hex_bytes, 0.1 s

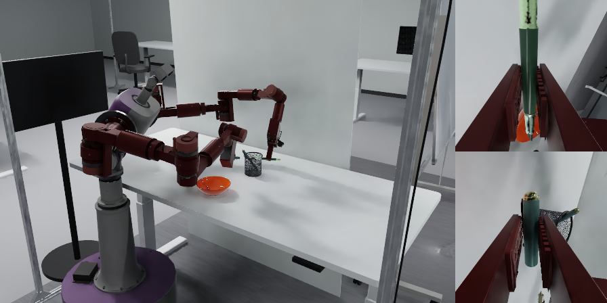R 22 679 1794, 14 67 73, 16 -75 65, 11. L 186 682 1789, -22 80 -56, -13 -59 -79, 10. Camera 827, 0 34 94, 100 0 0

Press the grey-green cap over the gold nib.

77F7EE80E7F280E802FFF800800800800800800FFF
